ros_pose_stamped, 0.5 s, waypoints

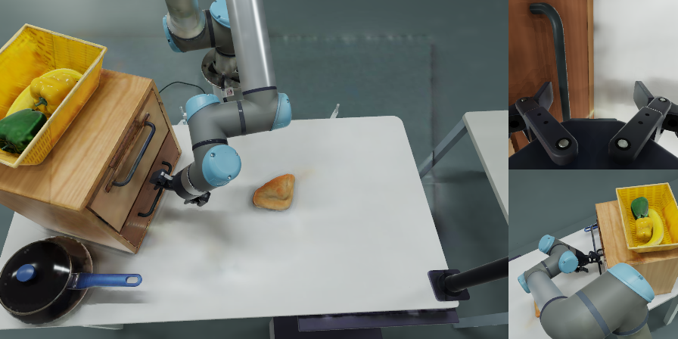R 572 125 73, 12 -56 -82, -16 80 -58, 88. Camera 787 497 887, -42 -22 -88, -45 89 -1
pose: {position: {x: 0.5716, y: 0.1249, z: 0.0730}, orientation: {x: -0.093, y: 0.949, z: -0.301, w: 0.033}}
gripper: {position: 0.0876}

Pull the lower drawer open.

pose: {position: {x: 0.5686, y: 0.1404, z: 0.0685}, orientation: {x: -0.093, y: 0.948, z: -0.303, w: 0.031}}
